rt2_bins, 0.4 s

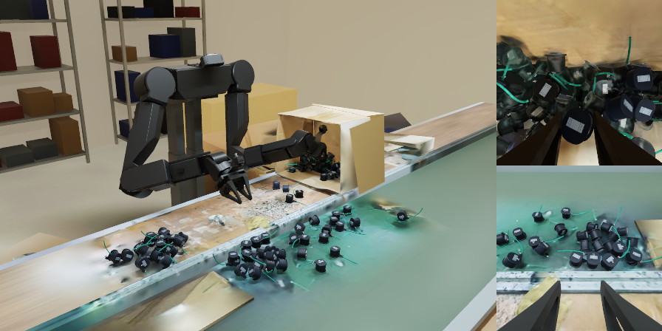R 466 -165 127, 85 0 -53, 0 -100 0, 42. L 318 421 100, 2 77 -64, 100 -5 -3, 32. Camera 1408 -997 700, -70 63 -34, 67 74 0

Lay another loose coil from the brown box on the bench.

0 128 128 128 128 128 128 147 131 92 129 130 128 87 186
